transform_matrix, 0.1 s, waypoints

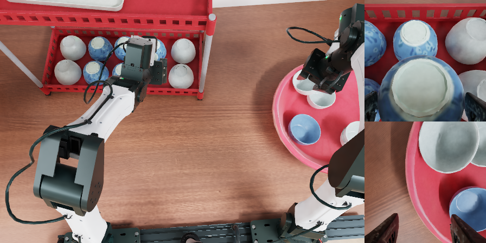R 372 -322 182, 16 10 -98, -55 -82 -17, 45. L 487 100 114, 68 -16 -71, -17 -98 6, 72. Camera 33 38 899, 33 -2 -95, -6 -100 0
right matrix: 0.820 -0.549 0.159 0.372 -0.567 -0.817 0.103 -0.322 0.073 -0.175 -0.982 0.182; gripper: 0.045
left matrix: 0.708 -0.170 0.685 0.487 -0.082 -0.984 -0.160 0.100 0.701 0.057 -0.711 0.114; gripper: 0.072

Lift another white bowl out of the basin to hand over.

right matrix: 0.883 -0.469 -0.004 0.391 -0.468 -0.880 -0.085 -0.367 0.036 0.077 -0.996 0.180; gripper: 0.046
left matrix: 0.713 -0.163 0.682 0.487 -0.101 -0.986 -0.131 0.103 0.694 0.025 -0.719 0.107; gripper: 0.031
